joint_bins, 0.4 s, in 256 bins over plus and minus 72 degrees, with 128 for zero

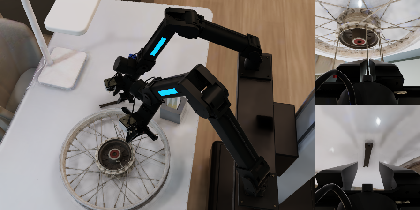R joints 8 153 92 6 -11 -19, 537 -132 35, 49 29 -82, -51 86 0, 40. L joints -34 134 86 -35 -48 -83, 424 122 170, 45 59 -67, -78 62 2, 1. Camera 246 607 1218, 8 -52 -85, -99 -15 0

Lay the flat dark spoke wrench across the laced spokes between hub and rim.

128 128 128 128 128 128 122 127 129 129 126 128 126 0
